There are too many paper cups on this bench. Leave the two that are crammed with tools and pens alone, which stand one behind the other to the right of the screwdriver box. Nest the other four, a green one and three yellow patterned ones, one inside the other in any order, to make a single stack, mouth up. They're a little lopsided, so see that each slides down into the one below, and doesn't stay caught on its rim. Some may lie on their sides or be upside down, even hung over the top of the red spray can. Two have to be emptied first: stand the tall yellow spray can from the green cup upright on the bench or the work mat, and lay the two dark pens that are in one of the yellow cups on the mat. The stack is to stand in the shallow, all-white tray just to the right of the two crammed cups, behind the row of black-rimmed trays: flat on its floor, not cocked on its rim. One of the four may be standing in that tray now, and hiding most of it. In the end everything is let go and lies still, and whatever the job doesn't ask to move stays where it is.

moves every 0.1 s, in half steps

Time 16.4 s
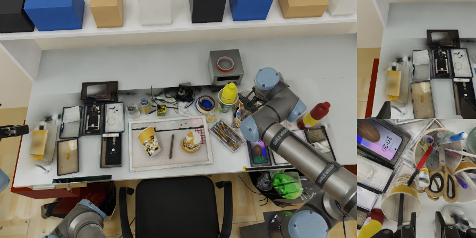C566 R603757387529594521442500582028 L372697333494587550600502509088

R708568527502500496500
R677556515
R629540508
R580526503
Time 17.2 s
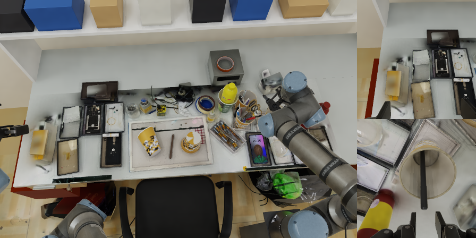C566 R628765390530593522442500582028 L372697333494587550600502509088

hold
hold
hold
hold
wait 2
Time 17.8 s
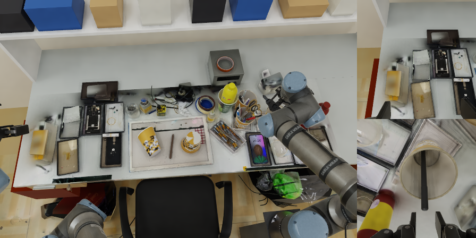C566 R629766390530593521442500582028 L372697333494587550600502509088

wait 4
R504510504
R508520505
R510530507502502500500
R514540507
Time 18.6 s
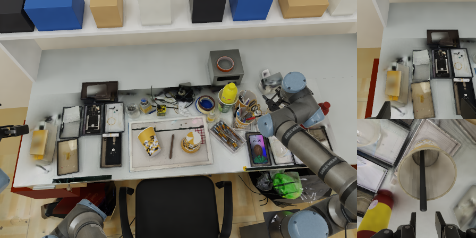C566 R629767391530593522443500582028 L372697333494587550600502509088

R517546509
R519548509
R519550509502500498500
R516542507
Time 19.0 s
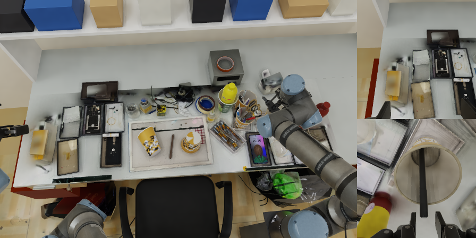C566 R630771392531593522443499582028 L372697333494587550600502509088

R512532505500500498472
R508522504500500498472
R506514502500500498472
R504510500
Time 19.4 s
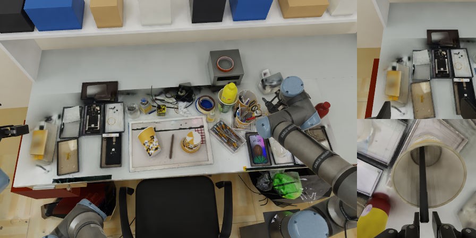C566 R631775393531592523443499582020 L372697333494587550600502509088

R504506498500500498480
R504506498500500500489
R512476503496502504489
R521448511495506508489
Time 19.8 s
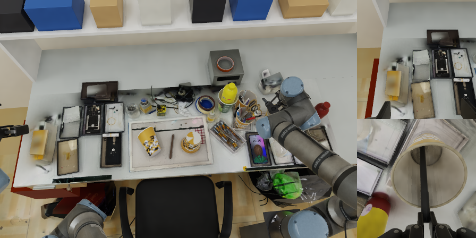C566 R632775393531592522443499582011 L372697333494587550600502509088

R535404522493508516490
R544364531493512522490
R550338537492514527490
R542368527493512520490
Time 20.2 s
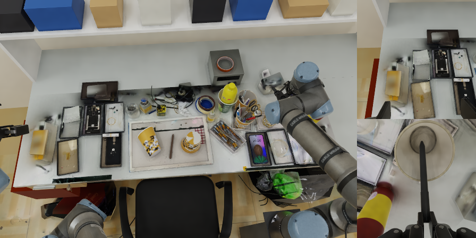C566 R637762396525595518447498585011 L372697333494587550600502509088

R542360527493512522490
R498368500493512522490
R456366477492514527490
R417368451492514529490
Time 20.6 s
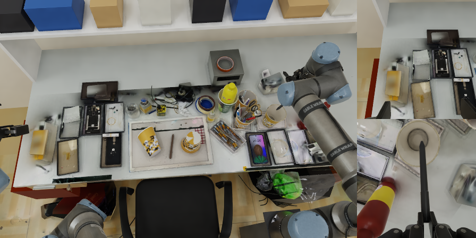C566 R639748398518597514451497587011 L372697333494587550600502509088

R390372435490516529490
R406404444493512522490
R398406440491512523490
R392404437491512523490
